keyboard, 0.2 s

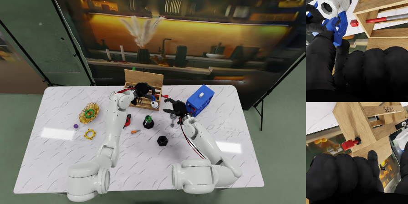R 95 1129 610, -96 21 16, -15 3 -99, 52, tips -15 -113 196, -9 -188 199, 10 -130 121, 20 -128 110, 29 -125 98. L 6 1025 629, 67 68 -28, 21 19 96, 12, tips -34 144 181, -34 177 181, -16 137 116, -2 136 108, 9 134 100. Camera 1298, 0 87 50, 100 0 0

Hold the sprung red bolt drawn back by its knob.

R> d10 f1 w28 k3 l11 x6 thumb 2 -2 0 index 2 2 -1 L> d7 r12 w43 i9 q2 j6 x12
